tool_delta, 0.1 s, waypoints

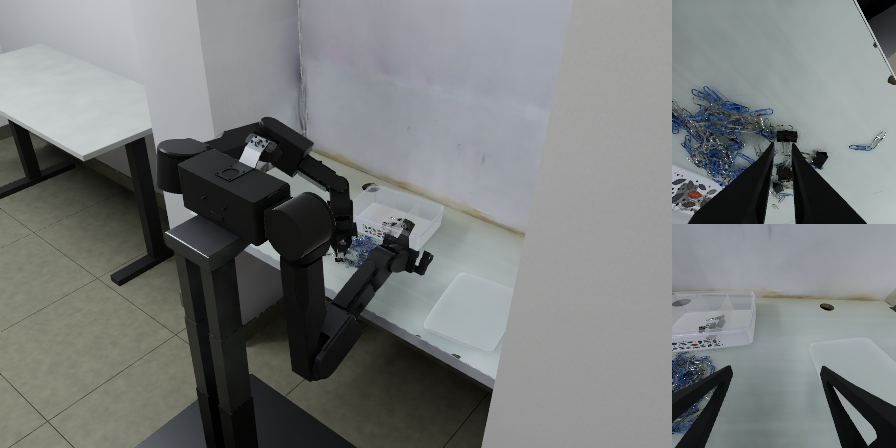R 228 1094 1461, 61 36 71, 76 -1 -65, 99. L 14 1186 1576, 1 100 1, -100 1 -5, 20. Camera 1214, 0 56 83, 100 0 0

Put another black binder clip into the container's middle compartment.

R500500500500500500499 L491503504499500499501
